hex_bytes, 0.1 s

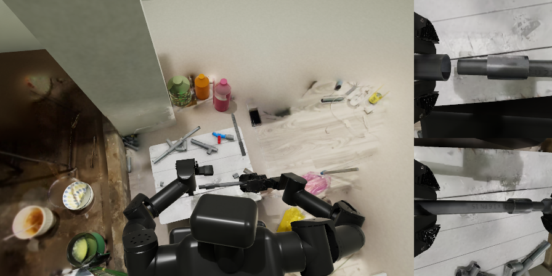R 169 1367 275, -59 79 15, -9 -25 96, 20. L -106 1373 247, 3 96 -26, 10 -26 -96, 34. Camera 1509, -1 93 37, 100 1 0

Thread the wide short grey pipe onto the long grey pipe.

800800800800800800FF98197FF804800800800FFF
